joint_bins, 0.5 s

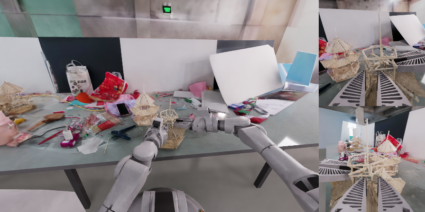R joints -64 -32 -15 -78 22 -11 57, 397 -72 140, 47 84 -26, 87 -49 0, 31. L joints 94 1 25 -121 8 38 7, 366 7 140, 94 -22 -26, -25 -96 -11, 31. Base. Camera -245 26 583, 89 0 -46, 0 -100 0

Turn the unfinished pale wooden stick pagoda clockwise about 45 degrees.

128 129 128 128 127 128 128 69 127 127 128 129 127 128 127 68 128 128 128
